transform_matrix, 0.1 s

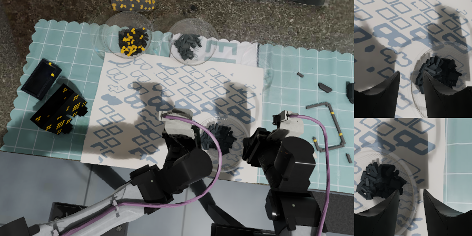R 276 -192 94, 74 14 -66, 0 -98 -21, 34. L 281 -24 100, 86 -14 -50, -1 -96 27, 33. Camera 157 -1 771, 23 3 -97, 12 -99 0
right matrix: 0.677 -0.001 0.736 0.276 -0.152 -0.979 0.139 -0.192 0.720 -0.206 -0.663 0.094; gripper: 0.034
left matrix: 0.517 -0.005 0.856 0.281 0.230 -0.962 -0.145 -0.024 0.825 0.271 -0.496 0.100; gripper: 0.033

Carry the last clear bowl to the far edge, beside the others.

right matrix: 0.698 0.000 0.716 0.273 -0.147 -0.979 0.143 -0.191 0.701 -0.205 -0.684 0.069
left matrix: 0.524 0.001 0.852 0.281 0.218 -0.967 -0.132 -0.027 0.824 0.255 -0.507 0.073; gripper: 0.034
